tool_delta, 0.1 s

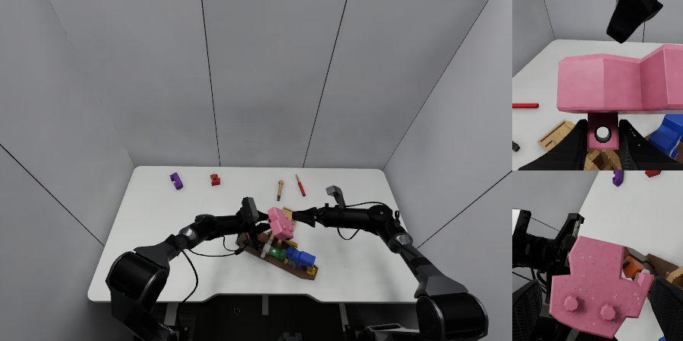R 155 701 404, -87 41 29, 50 73 46, 78. L 66 766 415, 89 36 28, 27 8 -96, 20. Camera 970, 2 77 63, 100 -2 0

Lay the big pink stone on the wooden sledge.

R501498529500501500501 L500500500500500500480
